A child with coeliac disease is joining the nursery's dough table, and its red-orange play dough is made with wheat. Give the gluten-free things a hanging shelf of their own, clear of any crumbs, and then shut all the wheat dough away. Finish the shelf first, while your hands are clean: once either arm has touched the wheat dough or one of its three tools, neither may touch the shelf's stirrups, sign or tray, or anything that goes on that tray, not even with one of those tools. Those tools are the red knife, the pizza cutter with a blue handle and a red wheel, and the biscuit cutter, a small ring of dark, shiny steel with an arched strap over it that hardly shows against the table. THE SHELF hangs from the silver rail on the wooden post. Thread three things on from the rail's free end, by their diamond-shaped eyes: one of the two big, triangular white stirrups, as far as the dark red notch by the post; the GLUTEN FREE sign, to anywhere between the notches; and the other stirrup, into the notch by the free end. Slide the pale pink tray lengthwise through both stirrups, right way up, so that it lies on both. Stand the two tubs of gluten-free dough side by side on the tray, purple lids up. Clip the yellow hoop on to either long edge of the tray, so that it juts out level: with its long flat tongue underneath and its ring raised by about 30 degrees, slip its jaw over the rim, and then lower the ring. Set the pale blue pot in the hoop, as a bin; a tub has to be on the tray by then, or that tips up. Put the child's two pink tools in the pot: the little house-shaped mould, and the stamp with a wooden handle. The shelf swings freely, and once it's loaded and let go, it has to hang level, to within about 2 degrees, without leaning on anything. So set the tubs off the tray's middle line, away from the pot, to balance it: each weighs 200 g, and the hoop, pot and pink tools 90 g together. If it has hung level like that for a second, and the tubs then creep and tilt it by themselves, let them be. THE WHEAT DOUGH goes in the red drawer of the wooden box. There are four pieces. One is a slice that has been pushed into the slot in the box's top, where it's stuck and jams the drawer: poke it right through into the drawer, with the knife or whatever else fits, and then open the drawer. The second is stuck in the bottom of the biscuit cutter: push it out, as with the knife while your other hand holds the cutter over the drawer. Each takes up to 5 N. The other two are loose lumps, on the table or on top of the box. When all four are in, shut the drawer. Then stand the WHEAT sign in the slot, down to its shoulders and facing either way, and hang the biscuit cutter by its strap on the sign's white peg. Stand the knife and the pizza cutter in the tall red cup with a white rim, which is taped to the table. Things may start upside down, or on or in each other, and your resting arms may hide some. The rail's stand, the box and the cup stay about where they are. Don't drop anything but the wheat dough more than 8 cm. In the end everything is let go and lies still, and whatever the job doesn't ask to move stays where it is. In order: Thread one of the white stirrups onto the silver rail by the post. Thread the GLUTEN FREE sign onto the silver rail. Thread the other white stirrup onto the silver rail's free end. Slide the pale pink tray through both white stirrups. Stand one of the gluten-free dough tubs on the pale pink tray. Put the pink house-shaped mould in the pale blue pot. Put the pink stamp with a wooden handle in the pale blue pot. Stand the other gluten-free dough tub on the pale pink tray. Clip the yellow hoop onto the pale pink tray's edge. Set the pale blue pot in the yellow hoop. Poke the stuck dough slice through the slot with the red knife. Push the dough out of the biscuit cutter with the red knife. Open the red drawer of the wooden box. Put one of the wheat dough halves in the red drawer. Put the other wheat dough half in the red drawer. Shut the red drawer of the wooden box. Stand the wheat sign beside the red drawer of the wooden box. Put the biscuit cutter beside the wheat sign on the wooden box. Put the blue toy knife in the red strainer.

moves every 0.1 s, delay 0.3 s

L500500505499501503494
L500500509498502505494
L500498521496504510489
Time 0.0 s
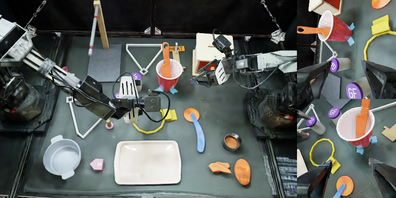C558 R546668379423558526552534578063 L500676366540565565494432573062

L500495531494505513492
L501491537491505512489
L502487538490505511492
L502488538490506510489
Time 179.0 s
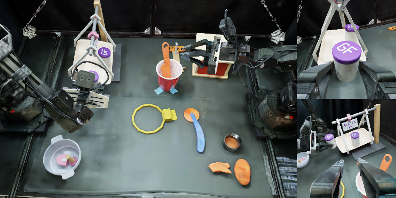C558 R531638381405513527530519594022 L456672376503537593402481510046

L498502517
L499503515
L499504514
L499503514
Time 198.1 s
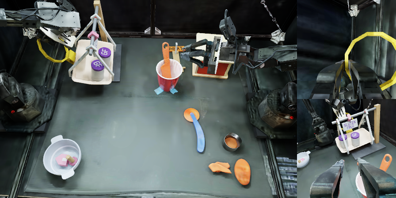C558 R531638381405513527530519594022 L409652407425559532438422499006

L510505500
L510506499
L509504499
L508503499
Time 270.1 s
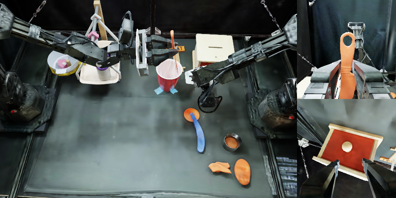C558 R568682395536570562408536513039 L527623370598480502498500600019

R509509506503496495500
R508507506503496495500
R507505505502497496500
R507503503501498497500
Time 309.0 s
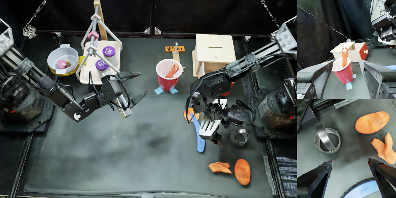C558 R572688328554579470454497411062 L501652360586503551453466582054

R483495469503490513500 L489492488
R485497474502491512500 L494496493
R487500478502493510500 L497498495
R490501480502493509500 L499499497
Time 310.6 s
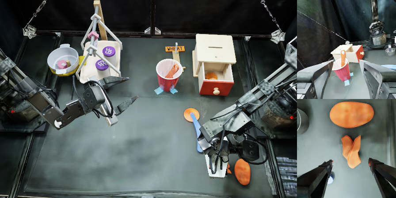C558 R565692309536593495484501401062 L494647352587503549454466582054

R496497495
R497498497
R498499498
R498499499
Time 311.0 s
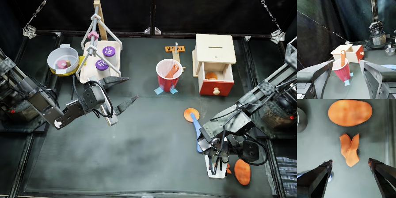C558 R564691308535594495484500401062 L494647352587503549454466582054

hold
hold
hold
hold
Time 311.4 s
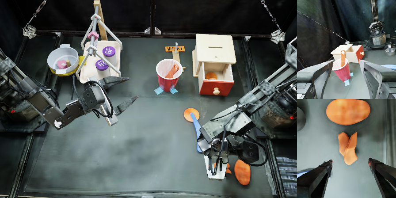C558 R564691307534594494484500401062 L494647352587503549454466582054

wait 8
R502504500
R503508500
R506515500501501500500
R510520501
R511520502501502499500
R510517502
R509515502
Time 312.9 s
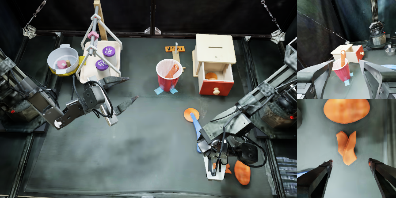C558 R564694307533594494483500401062 L494647352587503549454466582054

R509512501
R508511502
R508510502
R508510502
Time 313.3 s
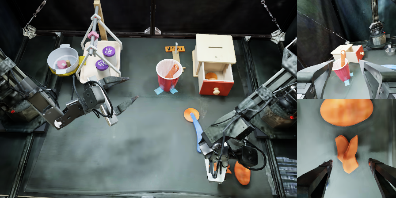C558 R566699307532594493482499402062 L494647352587503549454466582054

R508510502
R507508502
R506506502
R506504502
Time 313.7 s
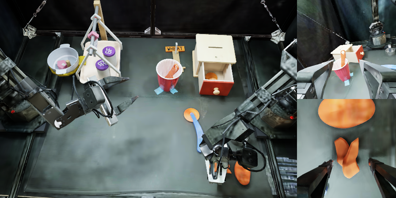C558 R566701307532595493481499402062 L494647352587503549454466582054

R506504502
R506504503
R506503502
R504502501
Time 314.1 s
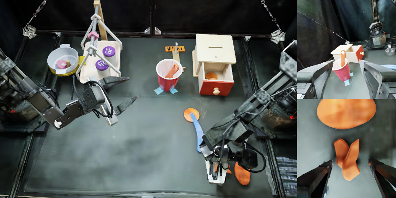C558 R566702307532595493481499402062 L494647352587503549454466582054

R503501501
R502501501
hold
hold
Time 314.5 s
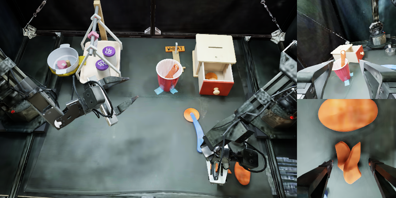C558 R568703307533594494481500402062 L494647352587503549454466582054

hold
R499500500500500500460
R499500500500500500460
R500500500500500500460
R500500500500501500469
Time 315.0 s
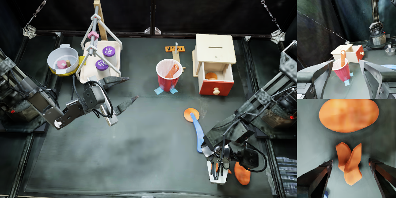C558 R568703307533594494481500402048 L494647352587503549454466582054

R500500500500501500470
R499499500500500500470
hold
hold
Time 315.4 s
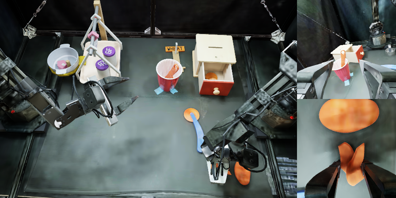C558 R568703307533594494481500402031 L494647352587503549454466582054

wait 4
R499496500
R499493500
R498481504500501501490
R496469507500503502490
R493463524500508504490
R492462539501512505490
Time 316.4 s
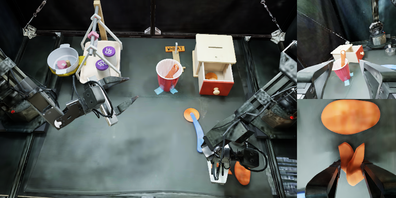C558 R569701308535594495482502402031 L494647352587503549454466582054

R494470546502514504490
R497478544503513504490
R499482541503511503490
R500488529502508502490
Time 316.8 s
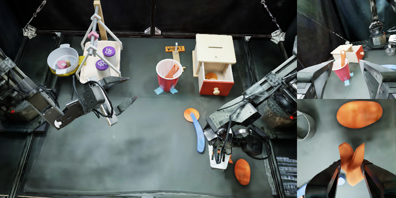C558 R567689318530595493471502404031 L494647352587503549454466582054

R500489530502509503490
R501488534503510504490
R501486540503512504490
R500491530502509503490
